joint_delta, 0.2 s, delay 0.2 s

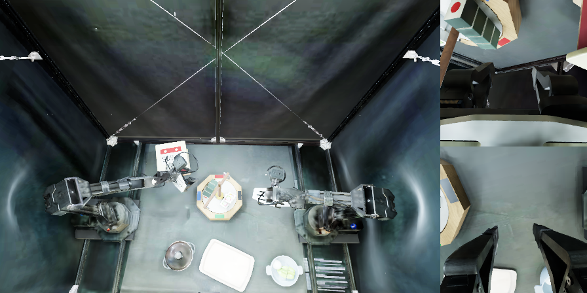R joints -9 -17 33 -9 75 98, 63 -221 165, 15 -5 -99, -22 -97 2, 42. L joints 28 -11 49 -55 0 40, 182 118 147, 35 -71 -62, 79 57 -21, 47. Camera -206 -10 1247, 44 0 -90, 2 -100 1

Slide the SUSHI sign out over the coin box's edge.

R487555410512542576499 L661552348697813478501
